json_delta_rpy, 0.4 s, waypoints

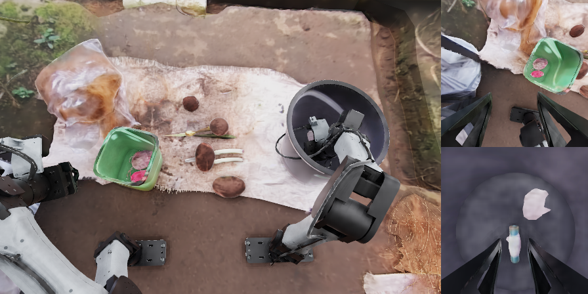R 310 -362 26, 25 6 -97, 19 -98 -1, 43. L 172 331 266, 44 9 -89, 21 -98 1, 73. Camera 22 -28 850, 35 -3 -94, -2 -100 2

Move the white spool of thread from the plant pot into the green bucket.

{"right": {"position": {"x": -19.8, "y": 6.0, "z": 6.0}, "rotation": {"roll": 1.0, "pitch": 5.7, "yaw": -0.4}, "grip": 0.00}, "left": {"position": {"x": 1.0, "y": -0.3, "z": 0.2}, "rotation": {"roll": 0.0, "pitch": -0.1, "yaw": 0.0}, "grip": 0.74}}
